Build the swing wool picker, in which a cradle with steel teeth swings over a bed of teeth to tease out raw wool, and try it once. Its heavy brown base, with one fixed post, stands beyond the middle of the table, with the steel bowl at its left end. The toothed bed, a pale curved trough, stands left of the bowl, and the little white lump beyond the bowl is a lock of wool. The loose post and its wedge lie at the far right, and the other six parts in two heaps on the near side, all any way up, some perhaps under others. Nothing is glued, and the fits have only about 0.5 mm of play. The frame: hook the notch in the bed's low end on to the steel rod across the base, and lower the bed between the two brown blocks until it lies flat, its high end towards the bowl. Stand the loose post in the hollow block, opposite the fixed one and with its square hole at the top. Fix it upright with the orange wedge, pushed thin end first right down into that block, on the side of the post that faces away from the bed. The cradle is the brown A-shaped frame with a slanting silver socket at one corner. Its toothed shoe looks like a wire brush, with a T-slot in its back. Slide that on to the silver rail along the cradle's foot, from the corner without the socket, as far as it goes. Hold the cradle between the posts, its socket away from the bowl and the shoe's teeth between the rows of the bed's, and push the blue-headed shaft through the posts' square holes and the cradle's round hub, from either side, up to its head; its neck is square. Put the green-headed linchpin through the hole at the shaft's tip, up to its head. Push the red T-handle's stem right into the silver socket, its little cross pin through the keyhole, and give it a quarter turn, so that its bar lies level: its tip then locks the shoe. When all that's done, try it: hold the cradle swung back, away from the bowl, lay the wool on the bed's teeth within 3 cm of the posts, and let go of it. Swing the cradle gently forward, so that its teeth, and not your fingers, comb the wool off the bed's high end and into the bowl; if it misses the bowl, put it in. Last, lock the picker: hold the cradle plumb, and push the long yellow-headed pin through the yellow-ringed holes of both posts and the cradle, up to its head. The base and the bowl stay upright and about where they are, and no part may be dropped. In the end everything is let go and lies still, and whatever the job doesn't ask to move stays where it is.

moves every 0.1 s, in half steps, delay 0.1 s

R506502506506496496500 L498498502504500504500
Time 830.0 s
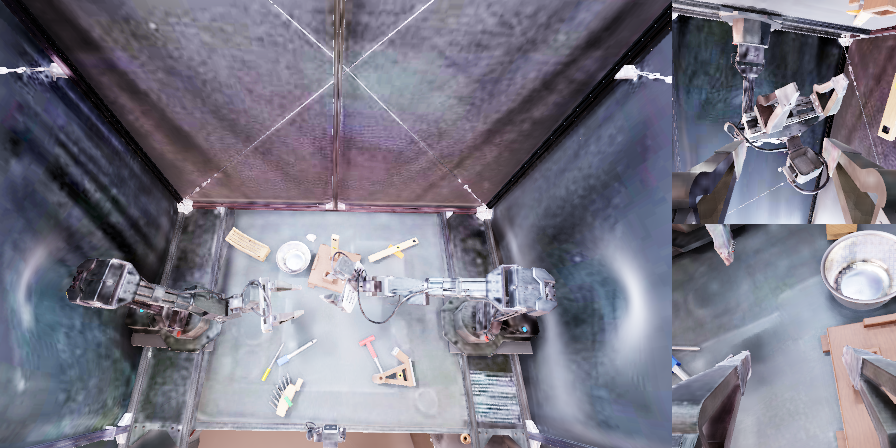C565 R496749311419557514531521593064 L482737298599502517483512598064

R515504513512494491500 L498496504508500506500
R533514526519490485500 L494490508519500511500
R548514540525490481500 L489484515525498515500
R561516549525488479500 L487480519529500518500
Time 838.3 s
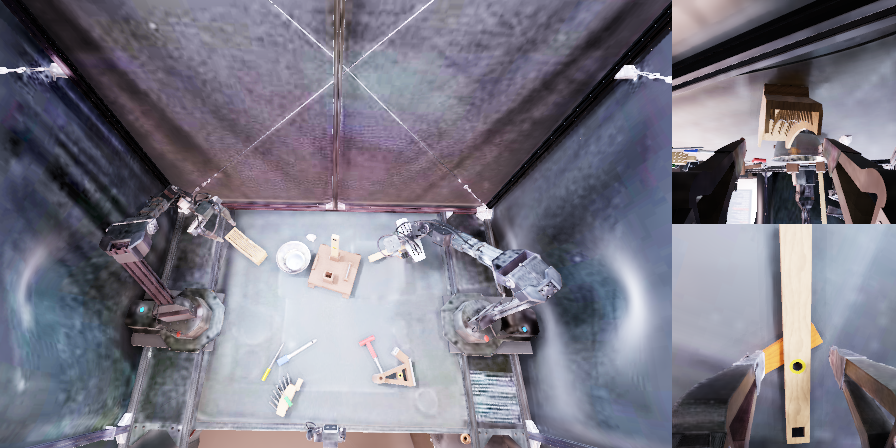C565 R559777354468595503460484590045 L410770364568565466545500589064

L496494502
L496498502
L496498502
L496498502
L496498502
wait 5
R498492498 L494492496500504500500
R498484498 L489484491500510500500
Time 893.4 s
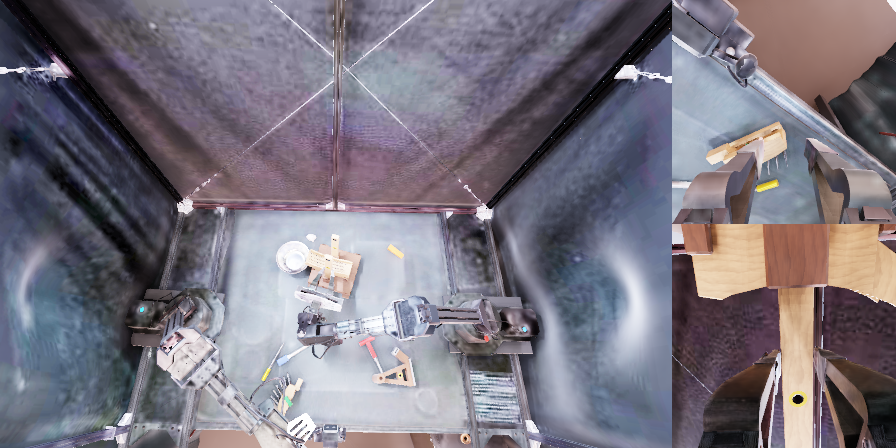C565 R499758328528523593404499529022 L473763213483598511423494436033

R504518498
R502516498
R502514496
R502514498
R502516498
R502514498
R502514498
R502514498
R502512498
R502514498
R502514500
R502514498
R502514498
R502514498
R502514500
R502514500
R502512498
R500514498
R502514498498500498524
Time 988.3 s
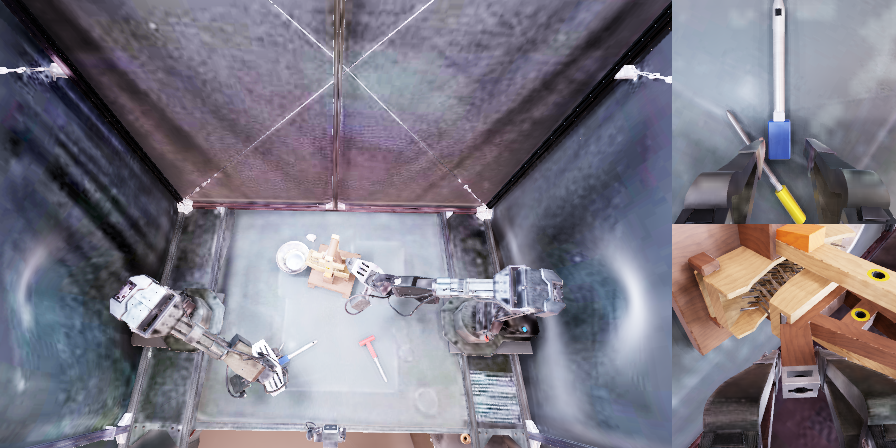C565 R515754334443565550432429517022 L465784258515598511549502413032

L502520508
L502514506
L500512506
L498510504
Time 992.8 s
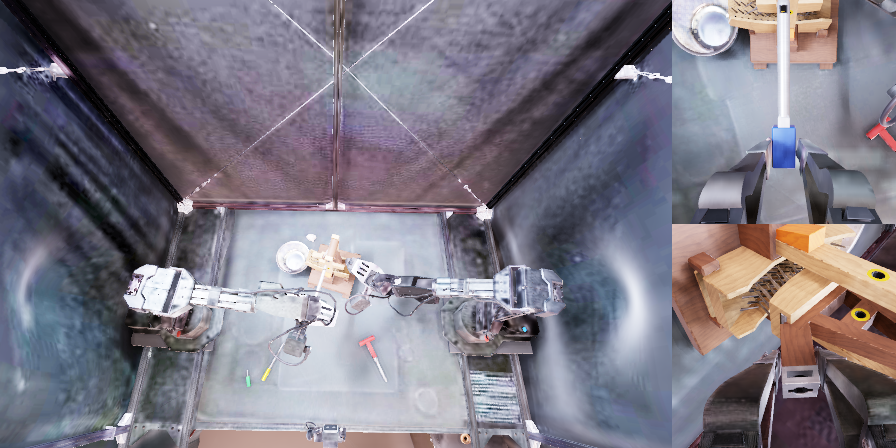C565 R515754334443565550432429517022 L490735294504598520596501472020

L504490500
L502494500
L502496500
hold
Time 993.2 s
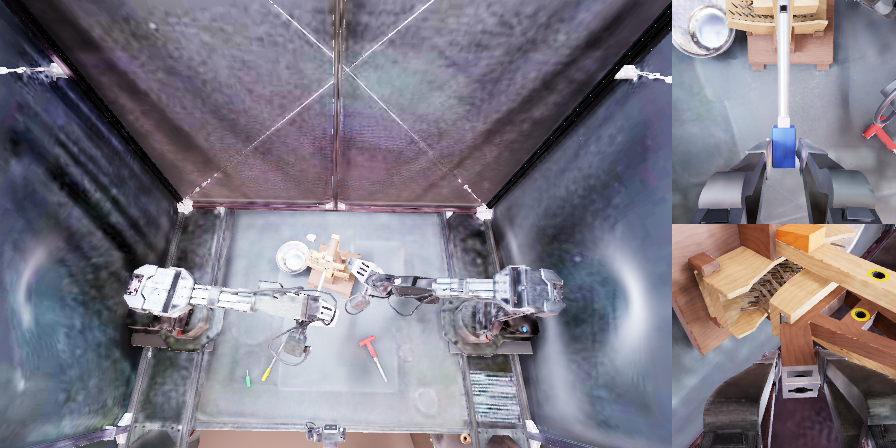C565 R515754334443565550432429517022 L491734294505598520596501472020

L500496498
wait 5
L502498504500498498490
L503496510500496496490
L505494512
L505496512
L503496512
L502498508
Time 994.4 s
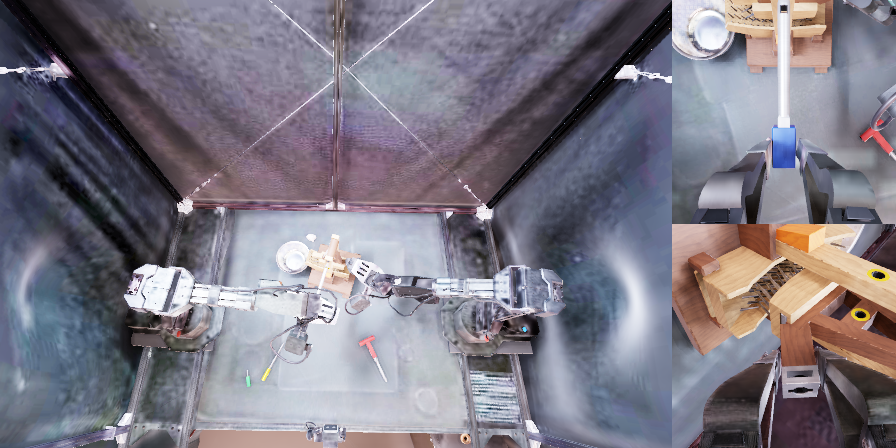C565 R515754334443565550432429517022 L491734296506598520596500473020

L504496508
L502498508
L502498508
L503498510
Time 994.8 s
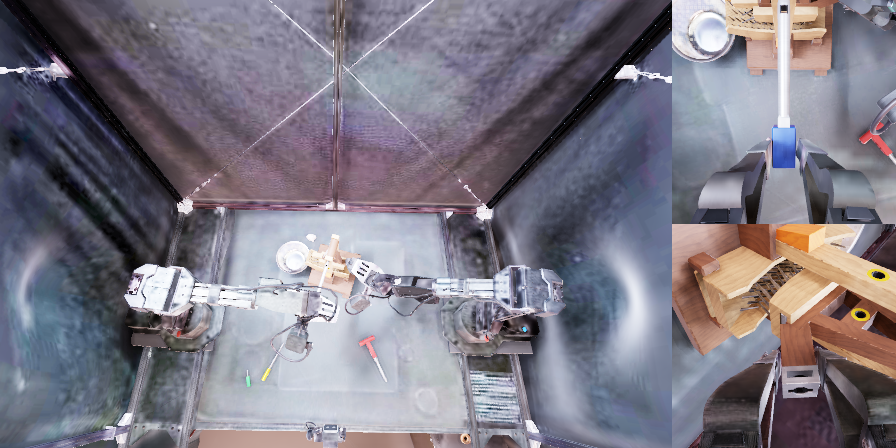C565 R515754334443565550432429517022 L491733297506598520596499473020

L503498510
L504496508
L504500506
hold
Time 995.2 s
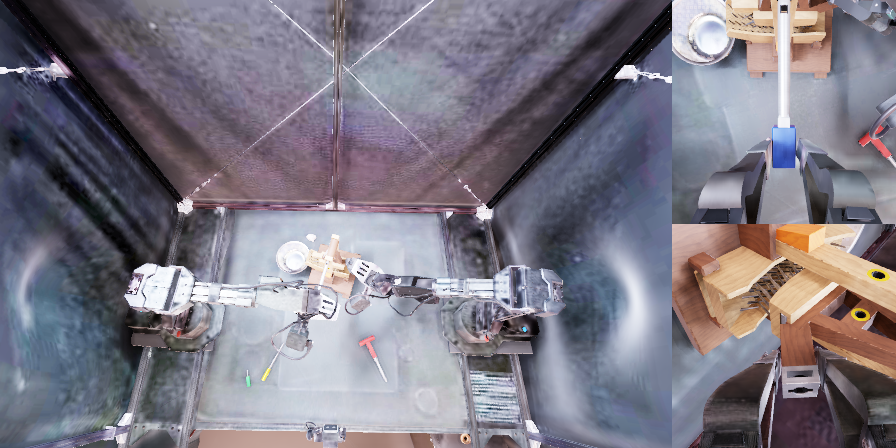C565 R515754334443565550432429517022 L492733298507598520596499473020

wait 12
L498500506
L499500512500498502490
L499500512
L499498512
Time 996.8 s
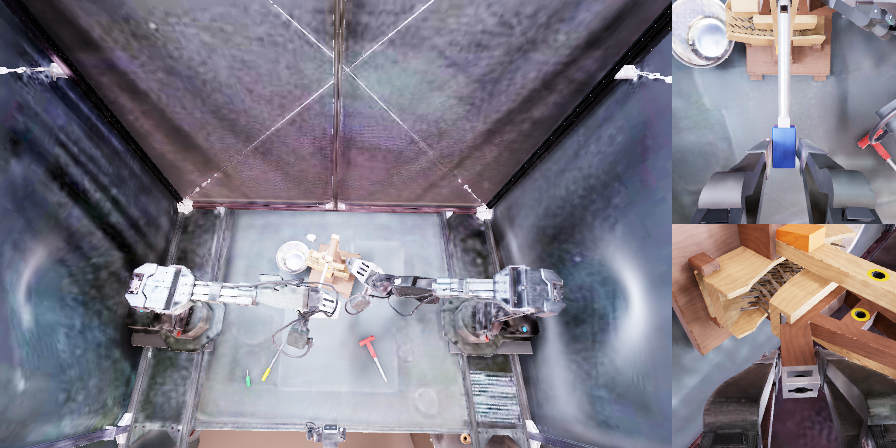C565 R515754334443565550432429517022 L492733299507598520596499473020

L501498516
L503498520
L503500520
L503498520
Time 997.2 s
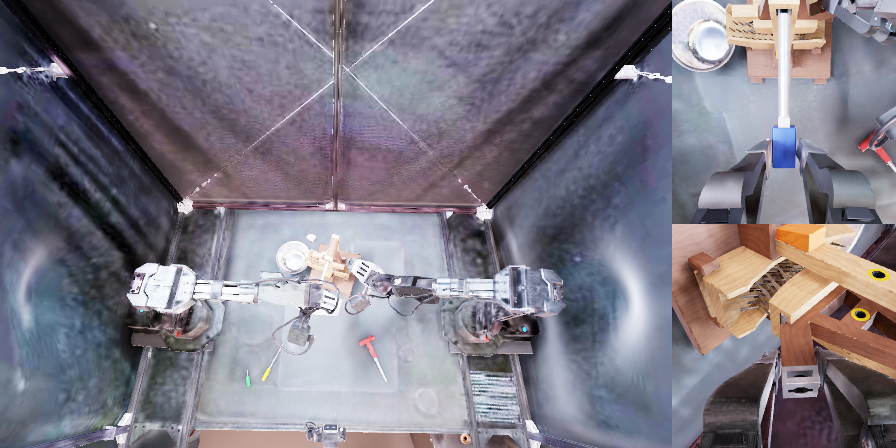C565 R516754334443565550432428517022 L493733301506598520596499473020

L501498520
L501498526
L504500530504496500490
L504498532504494500490
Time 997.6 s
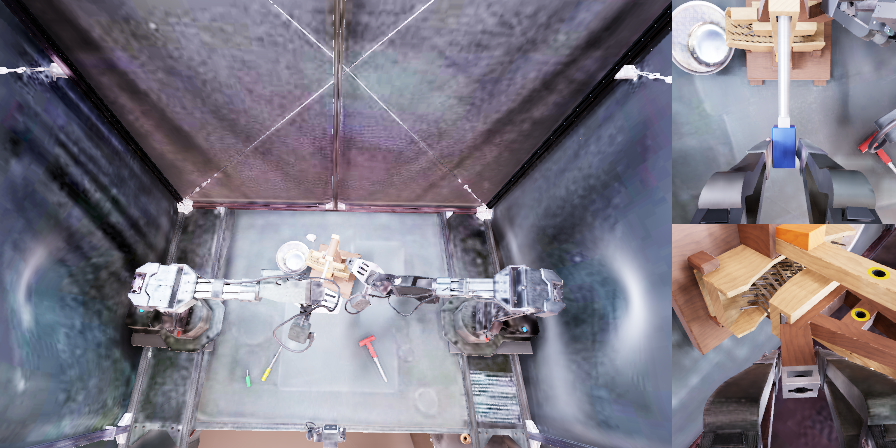C565 R516754334444565550432428517022 L493733302506598519596499472020

L502498536504494500490
L502498542504494500490
L504500546504494498490
L505498552504494498490
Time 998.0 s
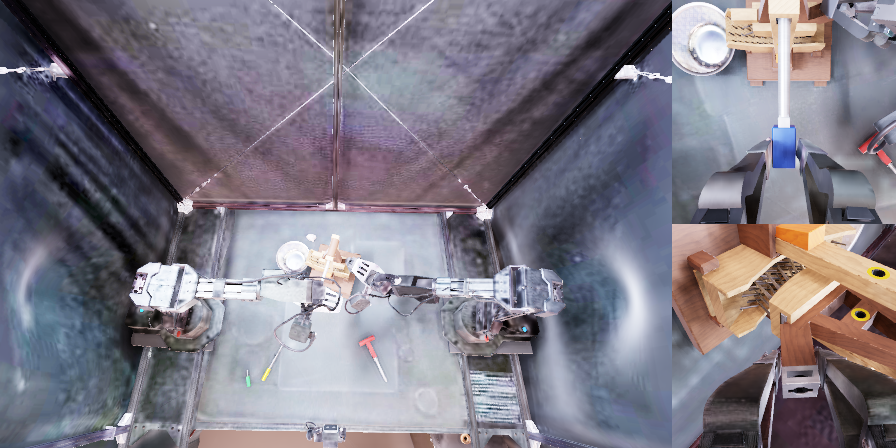C565 R516754334444565550432428517022 L493733302506598519596500472020

L507498554504494498490
L500500500500500500490
L500500500
L498500494
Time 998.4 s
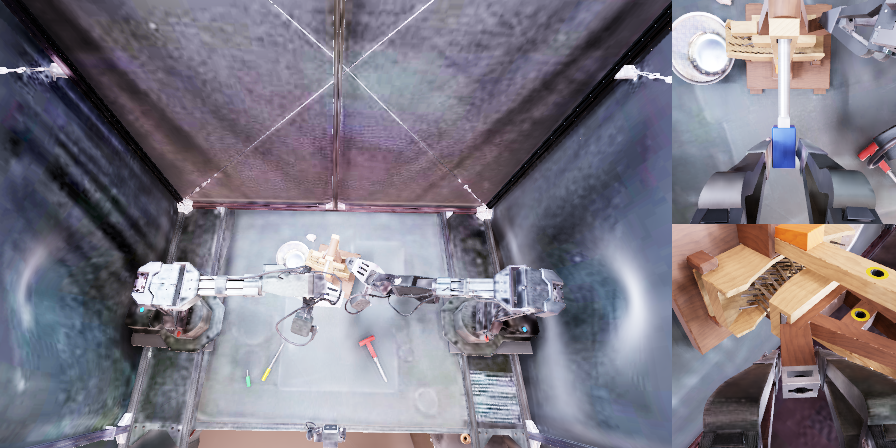C565 R516754334443565550432428517022 L494733306506598520596499472020

L496500496
L496500496
L496500496
L498498502502498500490
L500498508502496500490
L500500508
L501500512
L501500518
L503498522
L503500528
L504498532
L504498536
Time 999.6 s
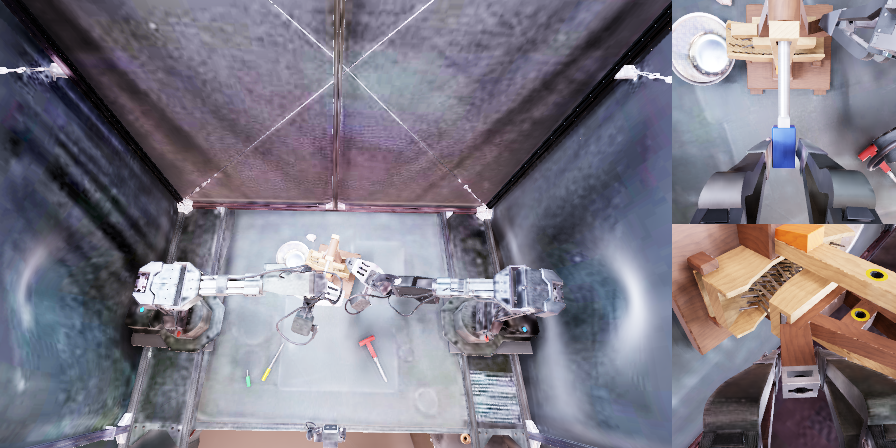C565 R515754334443565550432428517022 L494733307506598519596500473020

L504498538
L504498540502494500490
L502500540504494500490
L502500540504494500490
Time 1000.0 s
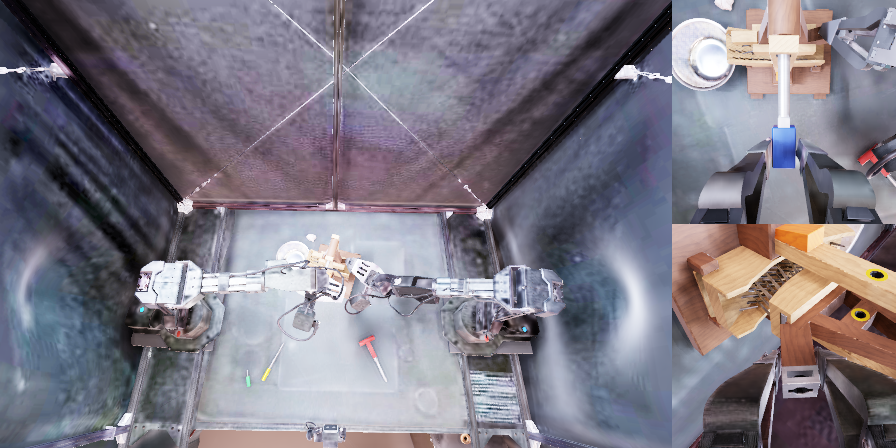C565 R515754334443565550432428517022 L495733309506598519596500473020

L502500536504494500490
L500500534504494500490
L498500530
L499500528
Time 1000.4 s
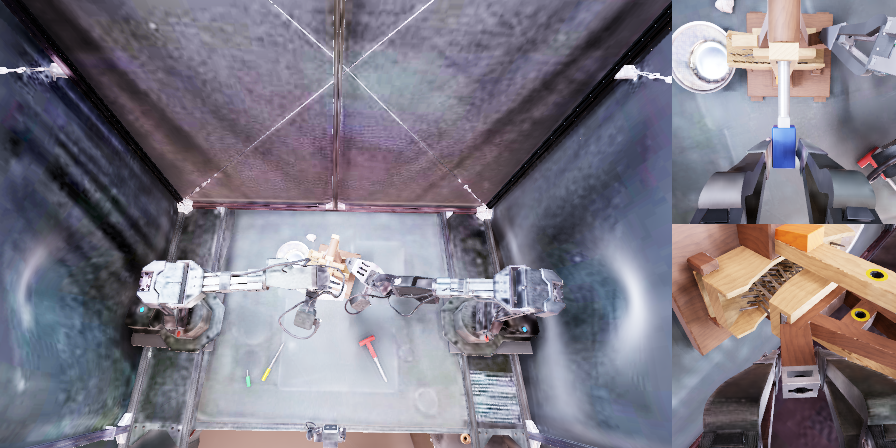C565 R515754334443565550432428517022 L495733310506598519596500473020

L497500528
L497500528
L497500526
L499498524
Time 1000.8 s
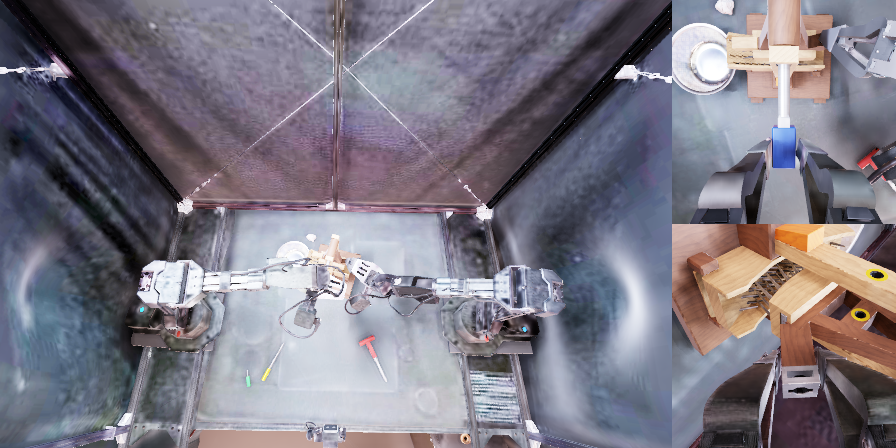C565 R515754334443565550432428517022 L496733311506598520596500473020

L497500520
L497498520
L497500518
L497498514
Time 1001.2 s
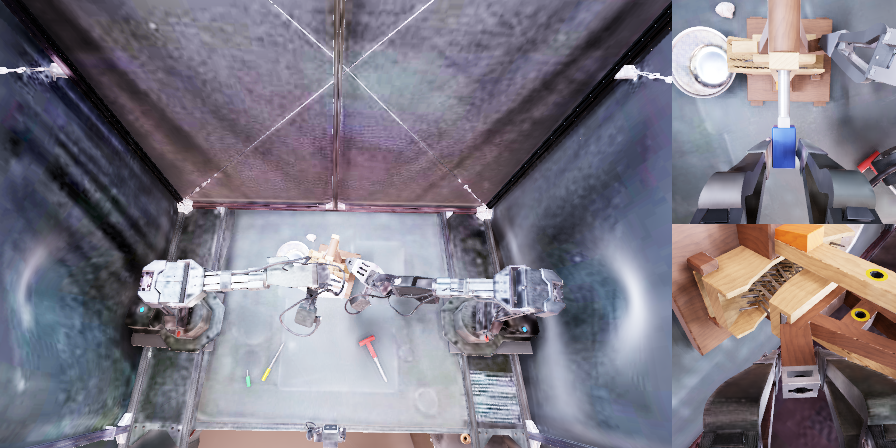C565 R515754334443565550432428517022 L496733312506598520596500473020

L497498512
L497498512
L497500510
L495498510
L496498508
L496498508
R502502502500502500516 L496498508
R502500500500500500516 L496498508
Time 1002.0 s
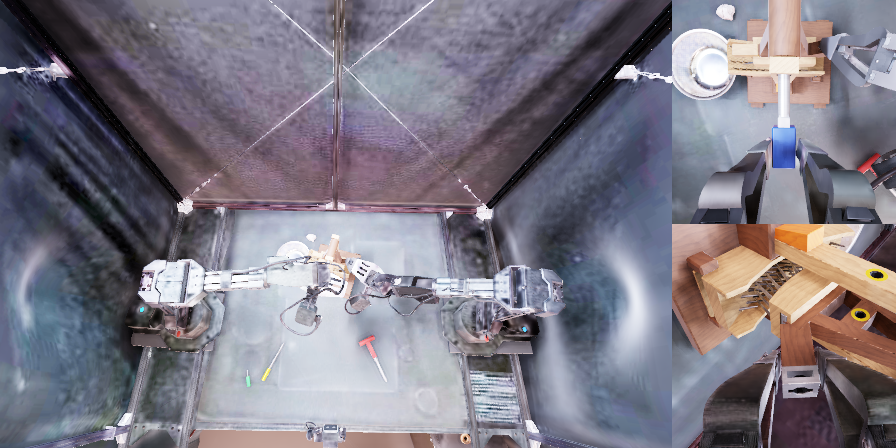C565 R515754334443565550432428516025 L496733313506598521596500474020

R502500500500502500512 L496498504
L498498494
L498500494
L500498494
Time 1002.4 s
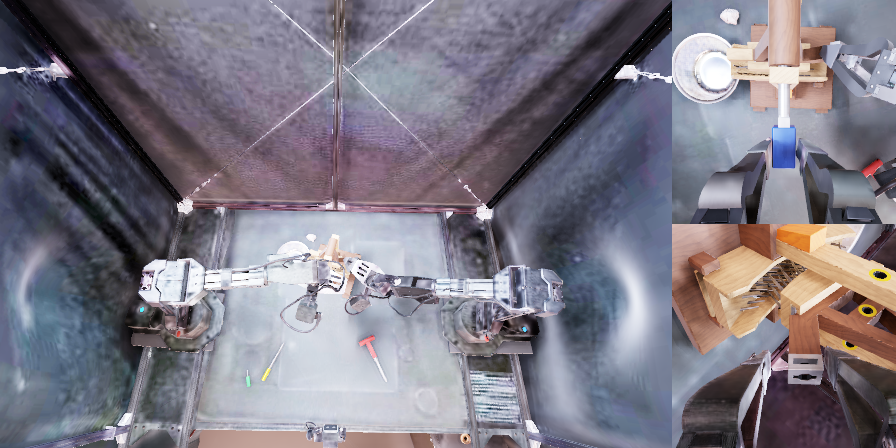C565 R515754334444565550432429516037 L496733314506598521597500475020

L498500494
L502498498
L504500504498500498490
L506498506
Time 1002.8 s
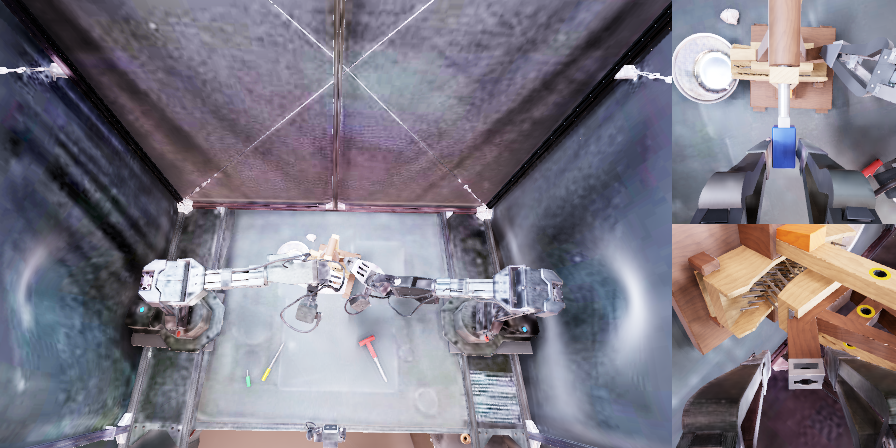C565 R516754334444565551432429517037 L496733314506598521597500475020

L507498510
L507500516500500498490
L507500522
L507500526
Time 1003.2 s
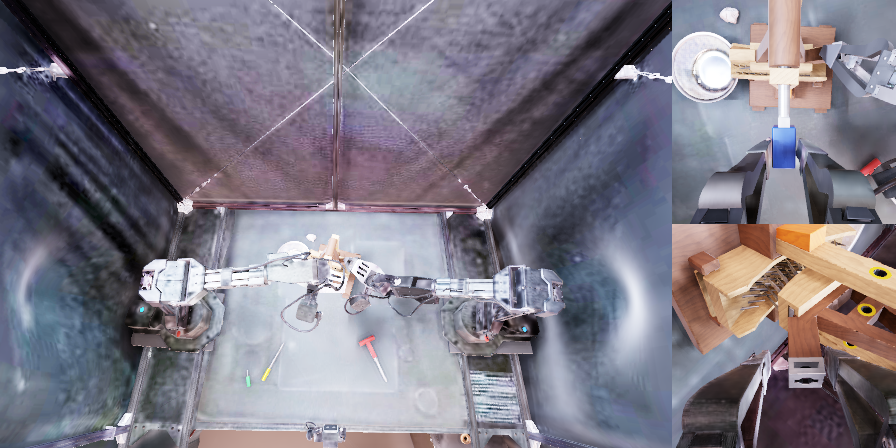C565 R516754334444565551432429517037 L496733314506598520597499475020

L508500532502498500490
R500500500 L500500500500500500490
L500500500
L500500500
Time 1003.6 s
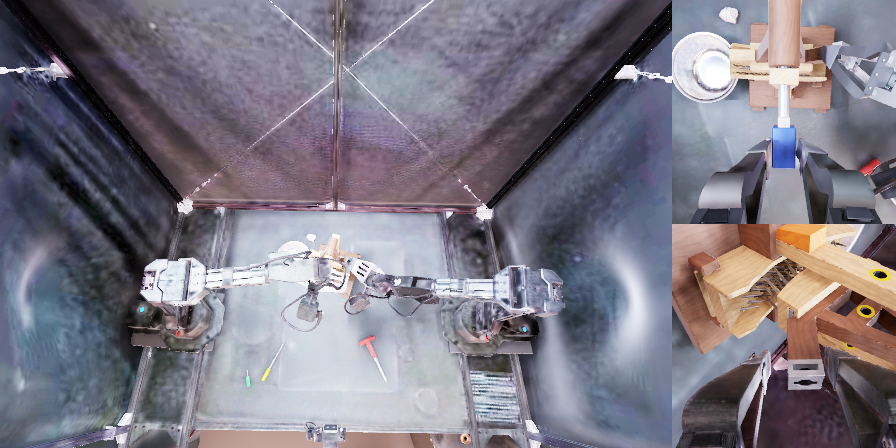C565 R516754334444565551432428517037 L496732314505598520597500476020

L502500504
L502498504
L502500504
L502498504
L502500504
hold
hold
hold
L500500504
L500500500
L502500498
L500500496
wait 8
L500500504
L501500510502502500490
L503500514
L503500520
L505498526502500500490
L506500530
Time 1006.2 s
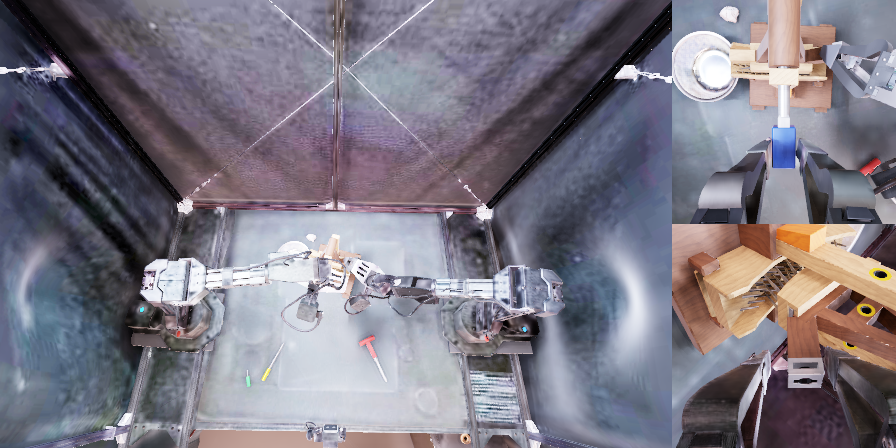C565 R516754334444565551432428517037 L496732315505598520597500475020

L506498534
L506500538
L506500542
L500500500500500500490
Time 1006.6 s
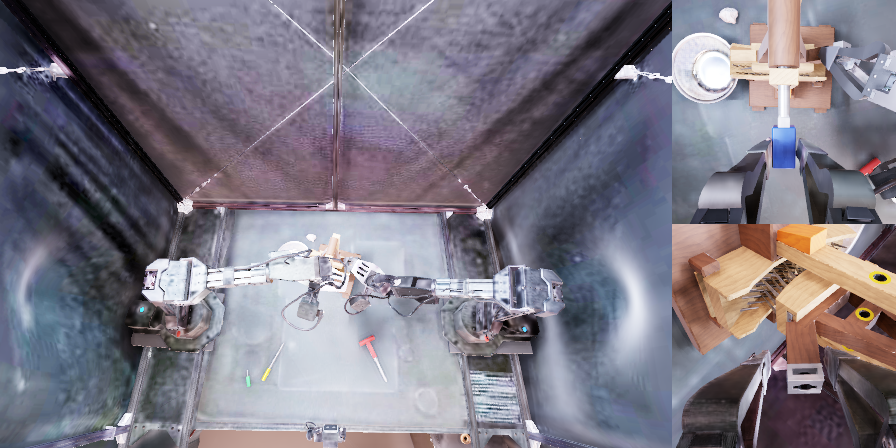C565 R516754334444565551432428517037 L497732316505598519597500474020

L500500500
hold
hold
hold
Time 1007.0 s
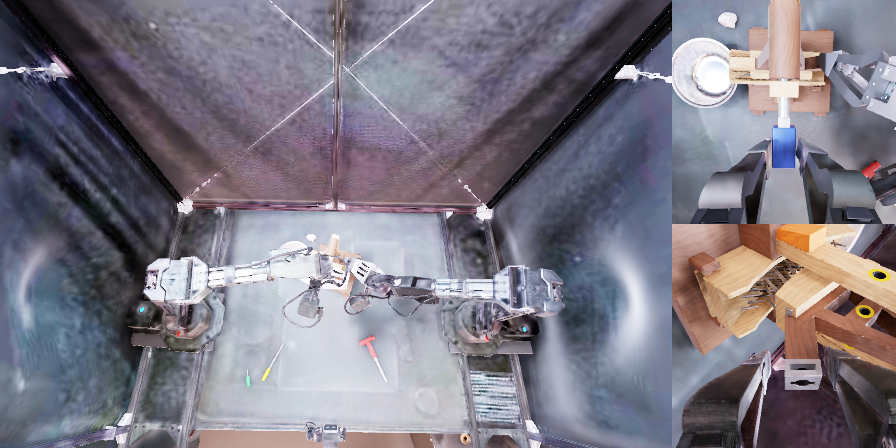C565 R516754334444565551432428517037 L497732316505598520597500474020

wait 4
L500502498502502500490
L502502496504504500490
L502500496
L502500496
L500500494
L502500492
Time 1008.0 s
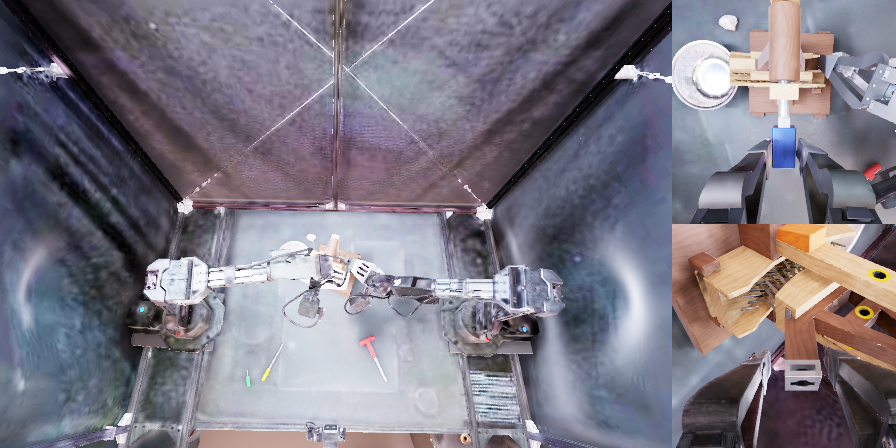C565 R516754334444565551432428517037 L497733317505598521597500474019

L500500492
L502498492
L502500494
L502500494
L502498492
L500500494
L500500494
L500500496
L500500496
L500500496
L500500496
L502500496
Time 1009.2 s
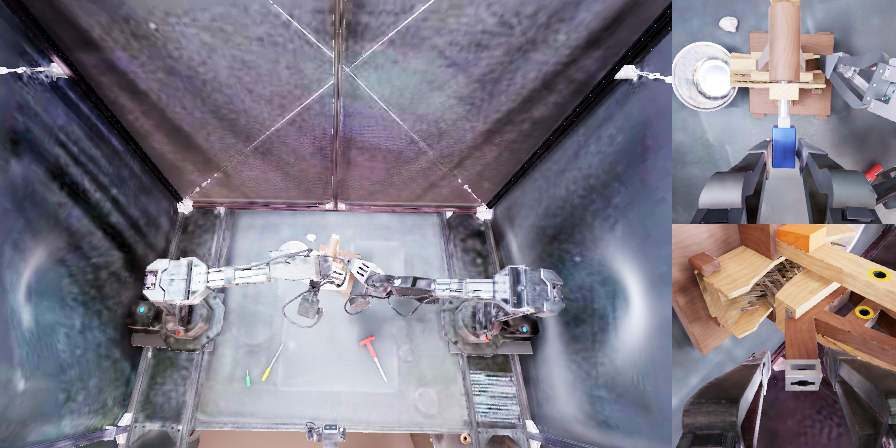C565 R516754334444565551432428517037 L497733317505598522596501473019

L502500496
L500500496
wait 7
L502500506
L505500512498500498490
L505500518
L505500522
L507500526
L508500530
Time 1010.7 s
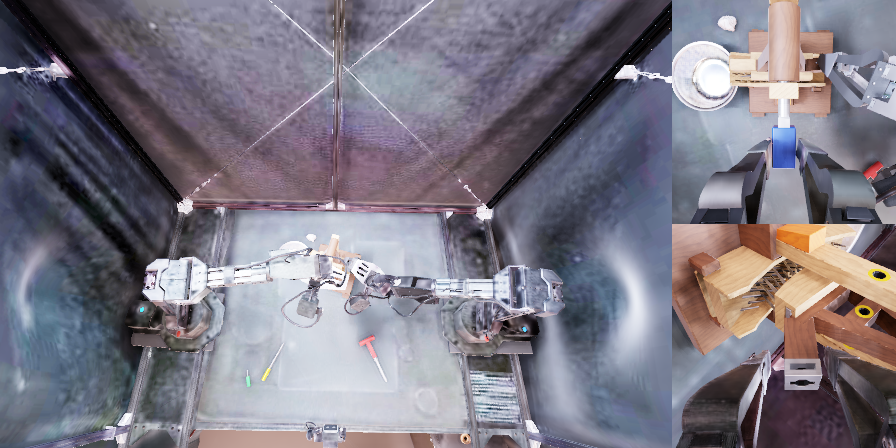C565 R516754334444565551432428517037 L497732317506598520596500472019

L508500532502496498490
L508502536
L508502540
L508502546502494500490
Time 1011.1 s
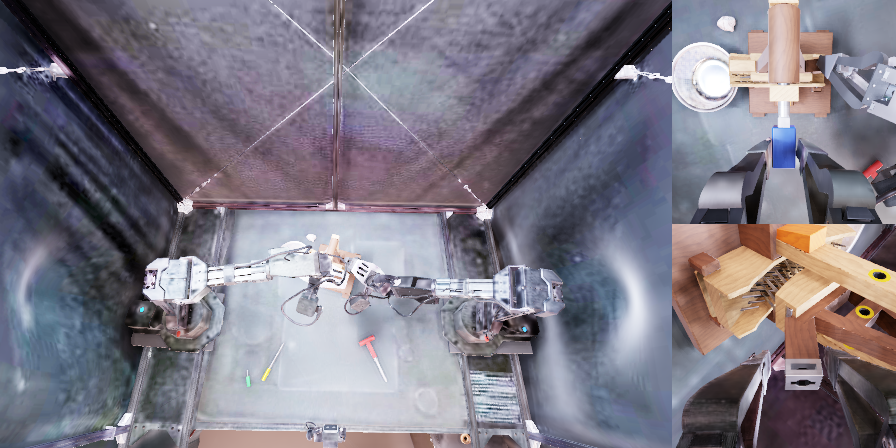C565 R516754334444565551432428517037 L497732318506598519596500472020

L509502550502494500490
L509502548504494500490
L506502546504494498490
L504504542504494500490
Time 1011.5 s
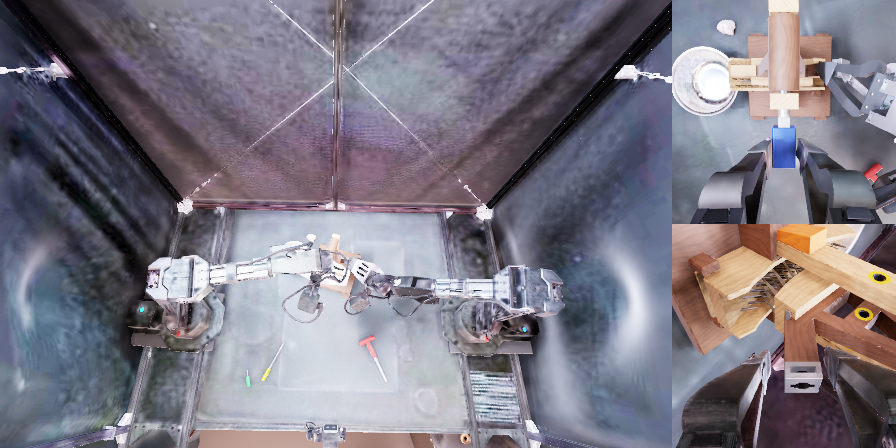C565 R516754334444565551432428517037 L498732320506598519596500472020

L506502540504494498490
L506504538504494500490
L506504536504494498490
L504504536504494498490
L503502528
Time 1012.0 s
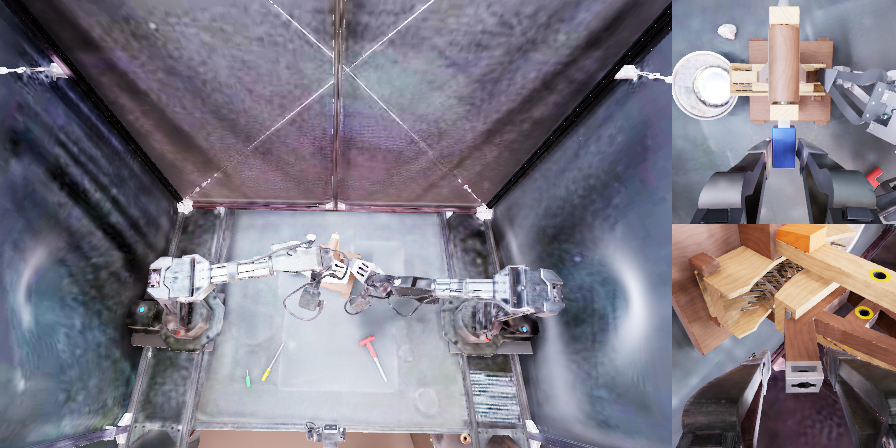C565 R516754334444565551432428517037 L498732322506598520596499472020

L501502516
L499502512
L499502512
L499502514
L497500514
L499502512
L499500512
L499500512
L498500508
L498500502500500500490
L498498504500498500514
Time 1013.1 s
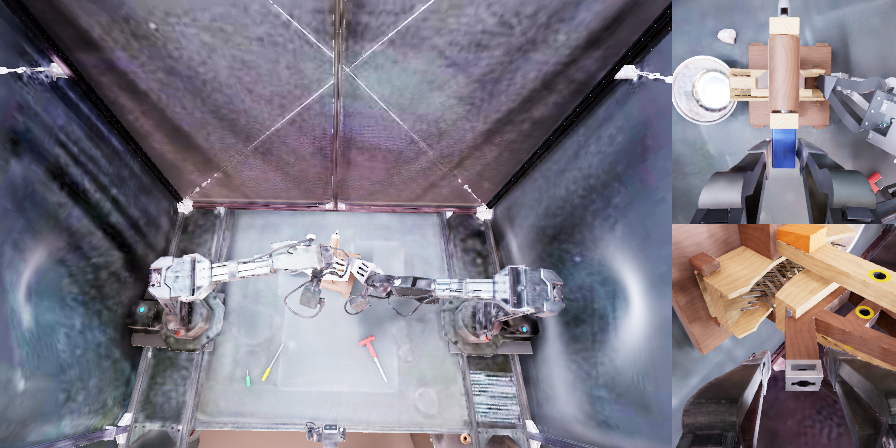C565 R516754334444565551432428517037 L498732323506598520596500473020

L498500504500498500512
L500500502500498500508
L501504488
L503502484
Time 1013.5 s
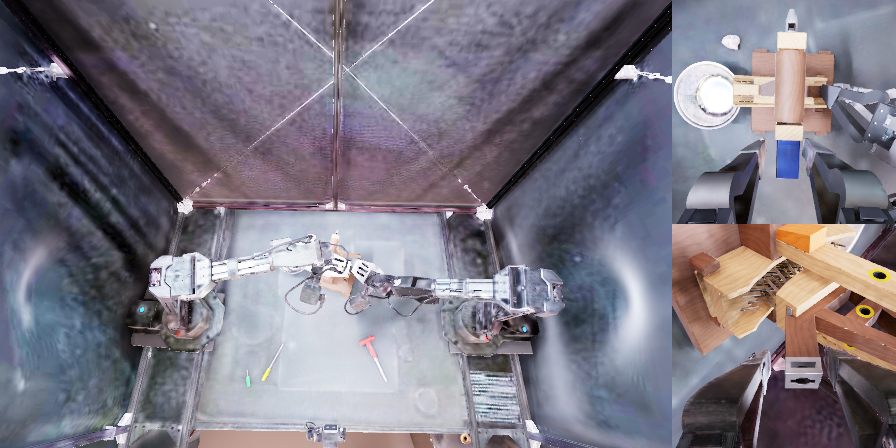C565 R516754334444565551432428517037 L498732325506597522597499474030

L503506484
R512490493 L501488480
R519476481 L501470478
R534464468 L497458472
R542456458498498498500 L494454468
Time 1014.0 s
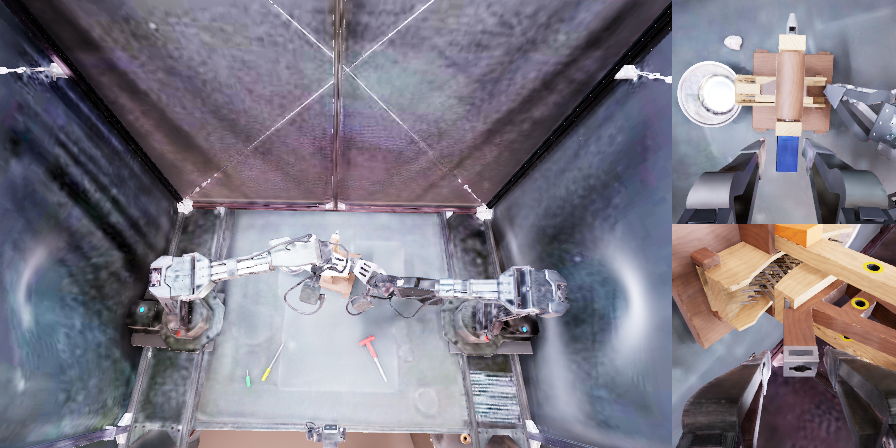C565 R518751332444565551432428517037 L498727324506597522597500475030

R538470458494494494500 L481478447500498500500
R528490458489490491500 L472500429500492498500
R518510465485488487500 L460512418498492498500
R510516467483486489500 L456518416498494500500
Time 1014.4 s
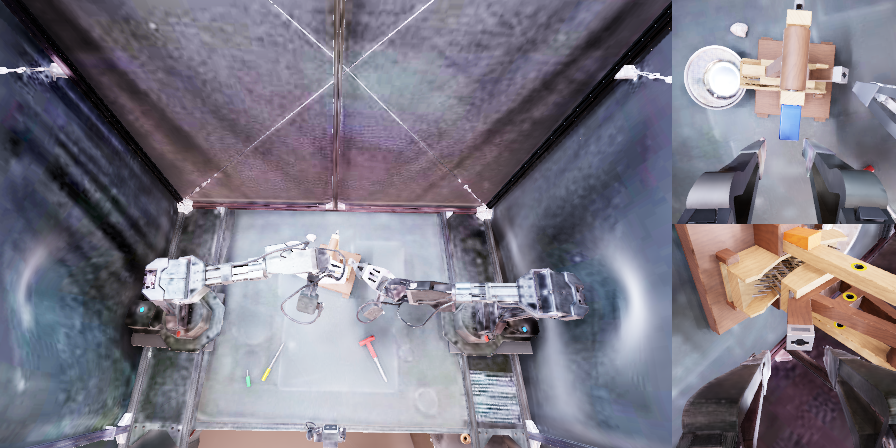C565 R524748324445571543427434515037 L493727314505598521598499481030

R505518472481486489500 L454522422498492500500
R501510484486492495500 L467514444
R501508488486494495500 L467518444500496500500
R499508484486490493500 L461524440500494500500
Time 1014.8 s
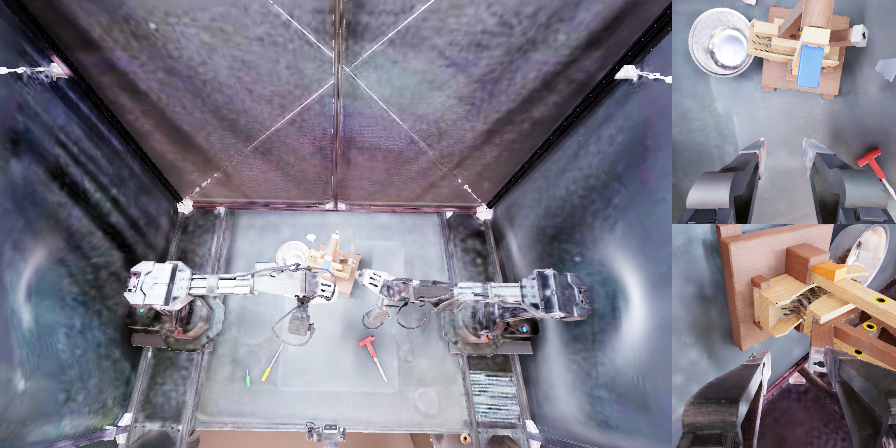C565 R525751320447577534422439515037 L488729305504598521599499486030

R499512480483488489500 L454530426500492502500
R497506488488494493500 L467520442
R499510486488492493500 L467524444498496502500
R499512480485490491500 L461528442498494500500
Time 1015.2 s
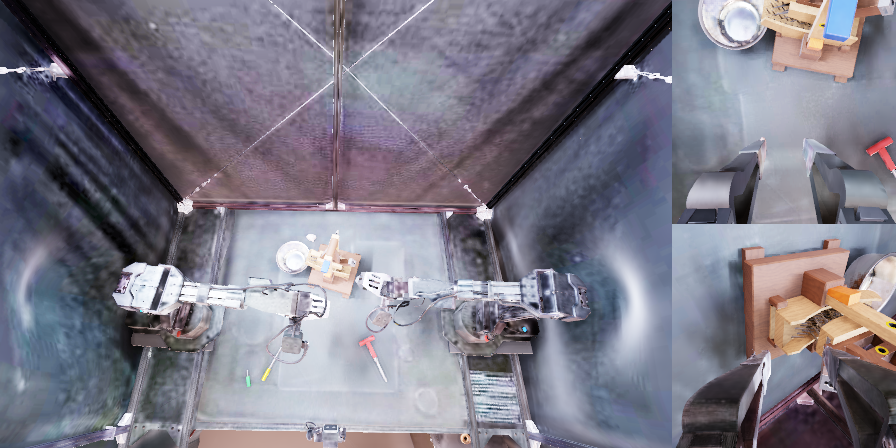C565 R526753315450584522416447513037 L482734295503598521600499492030

R499516476483488489500 L454534430498492500500
R497510484486492493500 L465526444
R497510484486490493500 L465526444498496502500
R499512482483488491500 L461534440498494502500
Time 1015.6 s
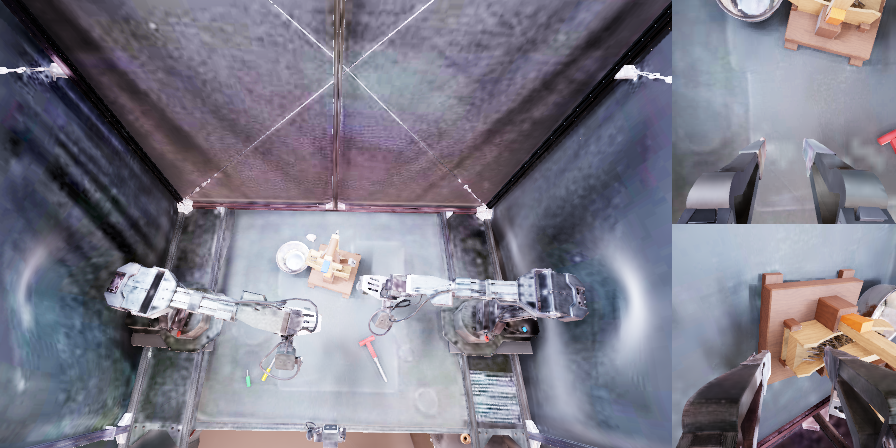C565 R526755311453587513413452510037 L477738287502598521600498497030

R499516476481486487500 L454538428498494502500
R497512484485492491500 L465528448
R497512484487492491500 L463528448498496502500
R499514480485488489500 L459534444498492502500
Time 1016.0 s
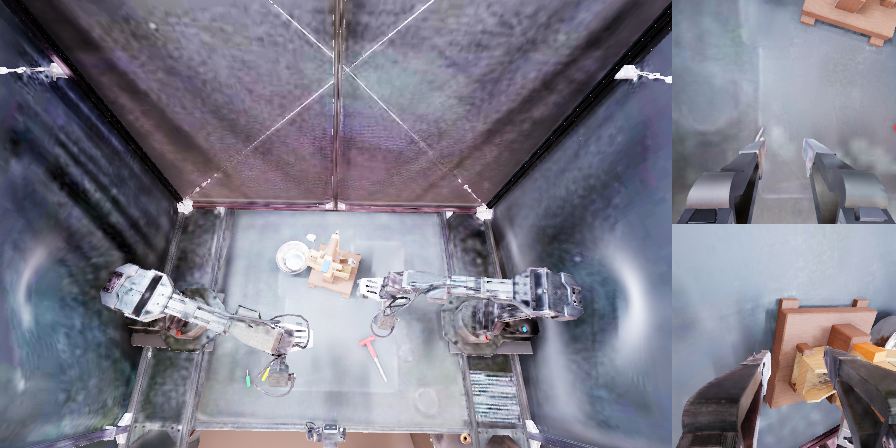C565 R527758306460592500409460506037 L471743277501598521600498503030

R499516476481486487500 L452540430498492502500
R497510484486492493500 L463530448
R497510484486492493500 L463532450500496502500
R499512480485488491500 L459538448500492502500
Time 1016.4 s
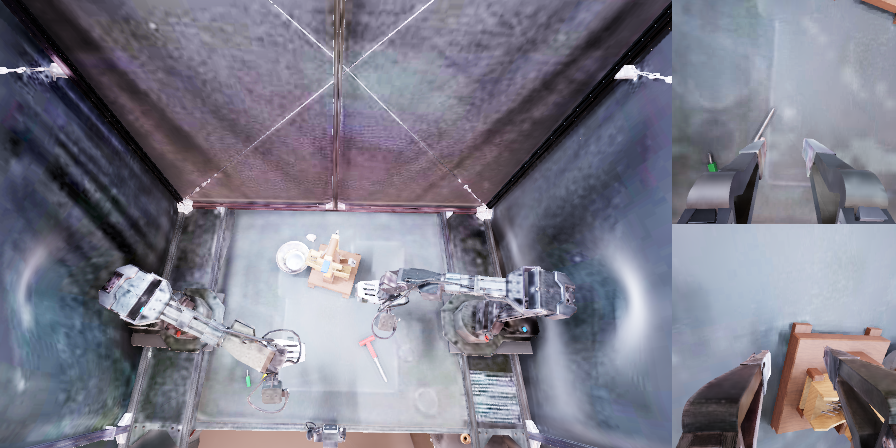C565 R528761303465593491406465503037 L467748269500598520600498507030

R501516476483484487500 L452544434500494504500
R497510484487490491500 L463538450
R497510484485490491500 L463540452500496504500
R499514478483488489500 L459548450500492504500
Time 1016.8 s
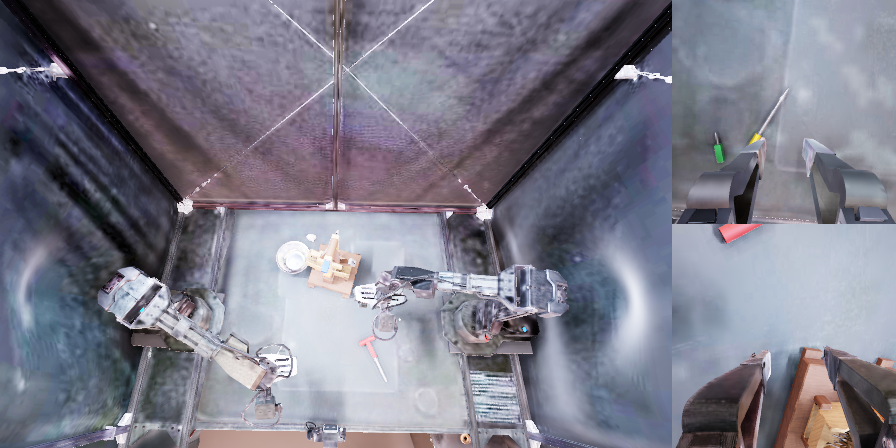C565 R528763299473594480404472497037 L461752260500598519599498512030

R501518474481484487500 L453556436500492506500
R499510482488490493500 L464542454502498506500
R499510482487490491500 L462544456502496506500
R499512480485488491500 L459550452502494504500
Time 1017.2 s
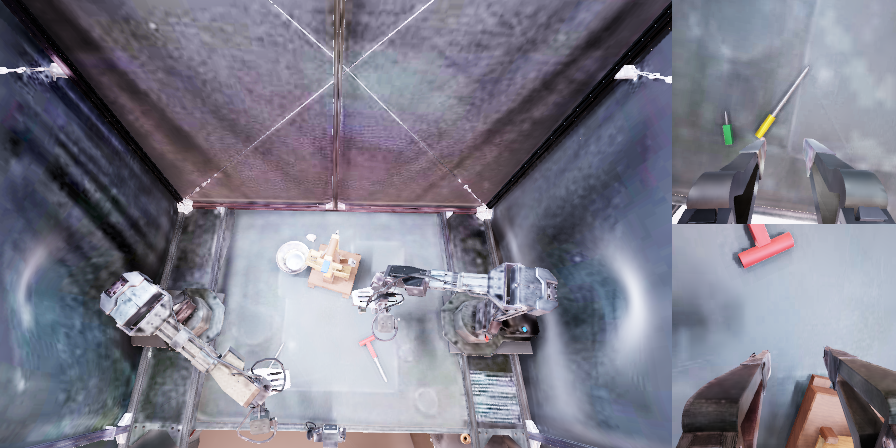C565 R529766294483594469403479491037 L456759250498598519598498518030

R501516474481484487500 L453558440502492504500
R499510482485488491500 L462544458
R499510480485488491500 L462546460502498504500
R501514474483484489500 L460550456502494504500
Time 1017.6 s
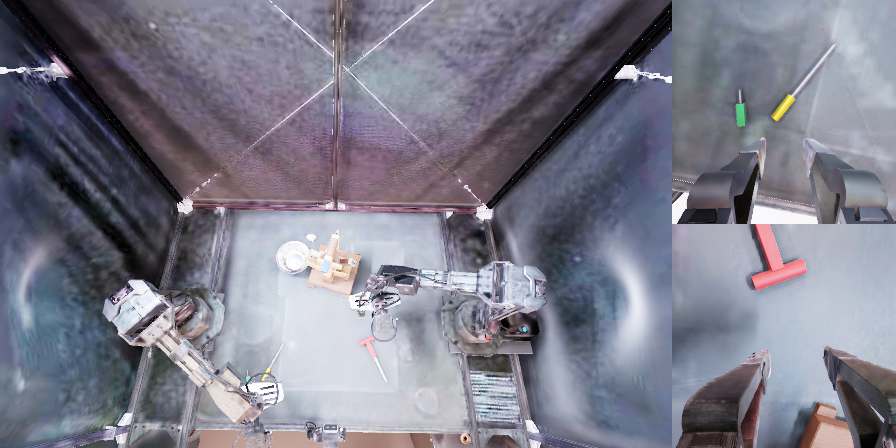C565 R530768290491592461402484485037 L452765243498598519597498522030

R501514472481484487500 L457552452500494504500
R502518464477480485500 L460548458
R504520456473476481500 L466542468502496504500
R505524452473474481500 L473530483
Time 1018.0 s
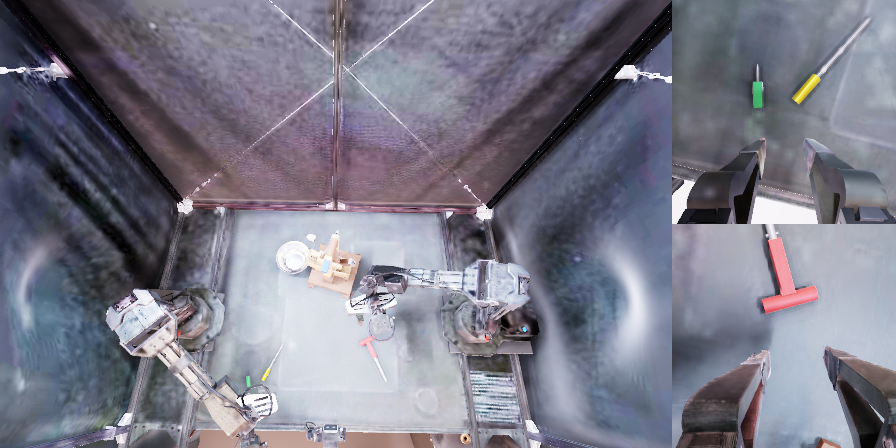C565 R531772285505587450403491476037 L447772235497598518596499526030

R506520454475474481500 L482518493
R502514462479480487500 L488510499
R502510470481484489500 L488510501
R503508474486486493500 L488510501
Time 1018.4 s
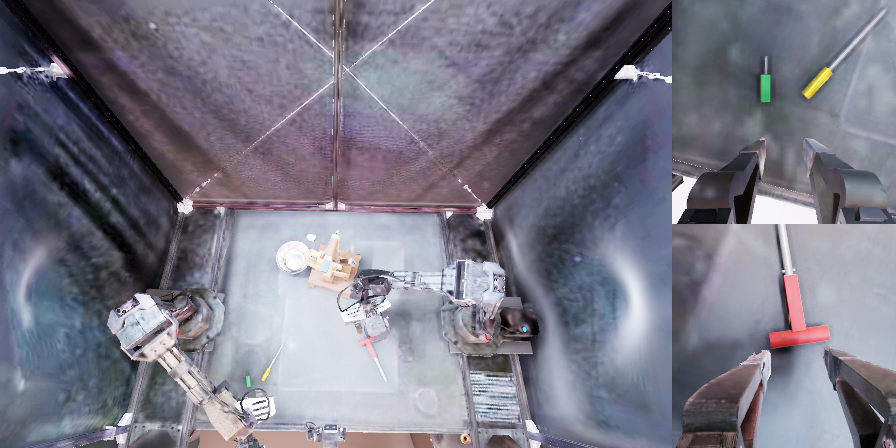C565 R532776279520579441406497465037 L446773234496598518596499527030

R501504476488488493500 L490508503
R501504478488488495500 L494506502
R501504480490490495500 L496504502
R501502480490490495500
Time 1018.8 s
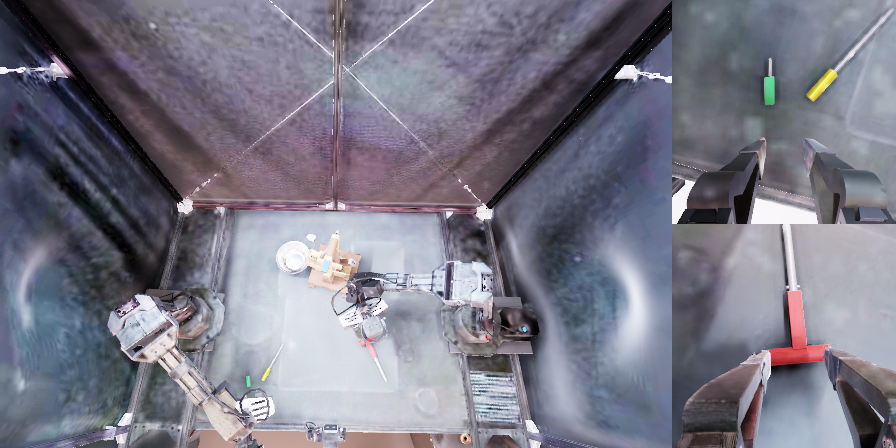C565 R533778276527574438408500460037 L445774234495598519596500527030

R499502480490490495500
R499500484490492499500
R497498488494494500500
R498496492
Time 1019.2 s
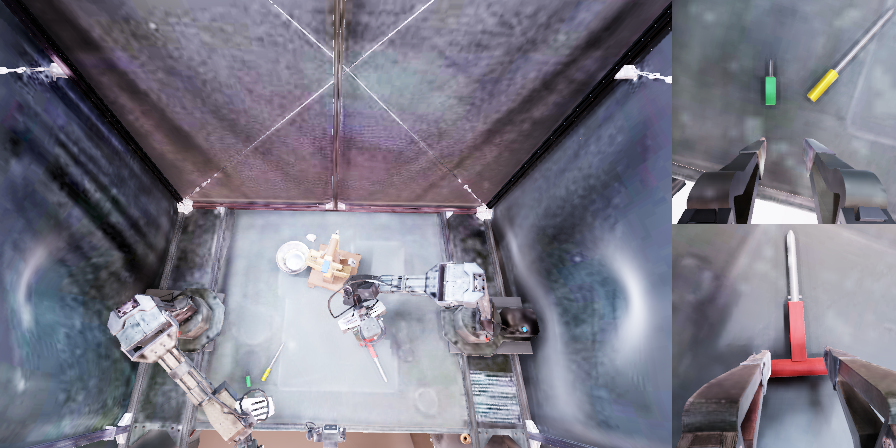C565 R533779274531571436410500457037 L444774234495598519596500526030

R498496494
R498494494
R498494494
R498496496
hold
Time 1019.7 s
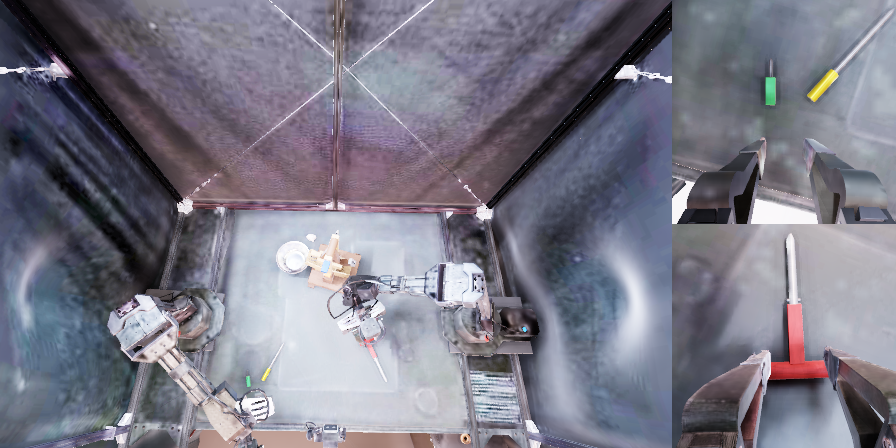C565 R533778273531570436410500456037 L444774234495598519596500526030

hold
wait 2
R504510492 L494502506
R509520481 L489502513500502498500
R511524477500502498500 L483504521
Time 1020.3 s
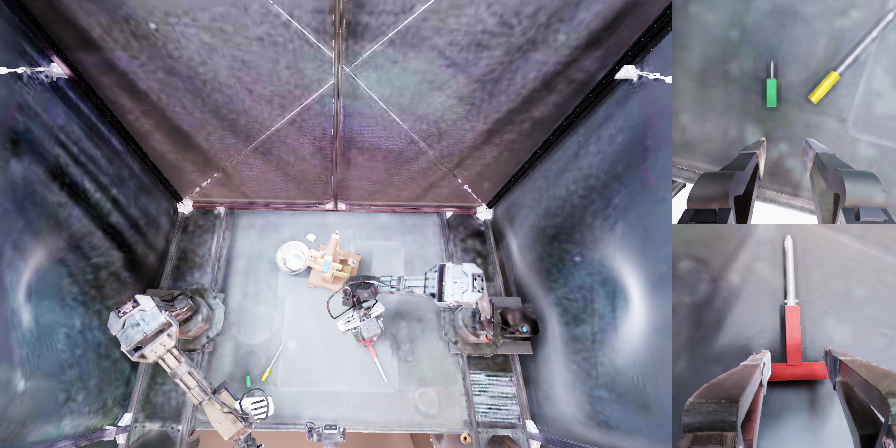C565 R533779272530570436410498455037 L443776236494598520597500526030

R517526475 L479500521
R517526479 L481498521
R519526481 L485498519
R517524483 L493508514
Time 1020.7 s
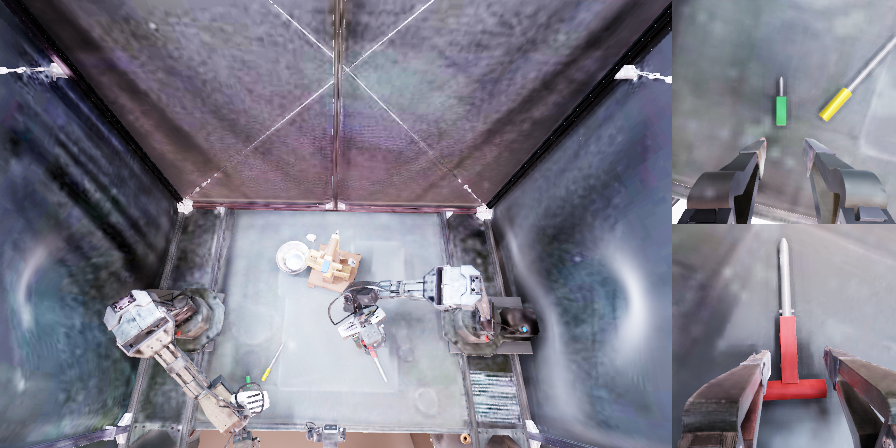C565 R534783268530570436410498456037 L439777239495598520597500526030

R517522485 L499516510
R513514489 L501524510
R512510495 L501526510
R510506499 L501528510
